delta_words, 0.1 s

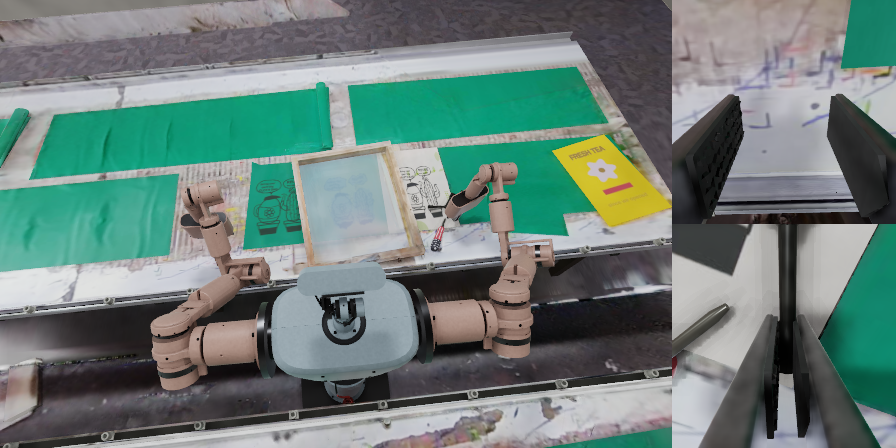R 447 1319 722, -3 100 6, 87 0 49, 6. L -456 1226 580, -2 100 4, 100 2 6, 46. Camera 1342, -2 88 47, 100 2 0

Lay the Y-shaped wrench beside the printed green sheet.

R left 2 up 42 away 1 tipaway 0 close 6 L right 24 up 4 away 17 tipaway 1 cw 4 close 9
